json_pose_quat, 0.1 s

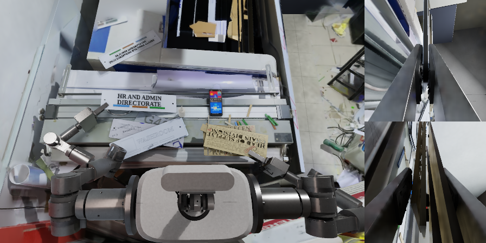R 247 -323 79, 54 84 -1, 0 1 100, 27. L 522 454 87, 73 -67 -14, 0 -21 98, 3. Camera -10 34 1238, 35 0 -94, -1 -100 0
{"right": {"position": [0.247, -0.323, 0.079], "rotation": [0.200, 0.199, 0.682, 0.674], "gripper": 0.027}, "left": {"position": [0.522, 0.454, 0.087], "rotation": [0.578, 0.714, 0.250, 0.306], "gripper": 0.003}}

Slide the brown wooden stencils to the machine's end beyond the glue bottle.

{"right": {"position": [0.253, -0.391, 0.078], "rotation": [0.223, 0.222, 0.679, 0.664], "gripper": 0.000}, "left": {"gripper": 0.000}}
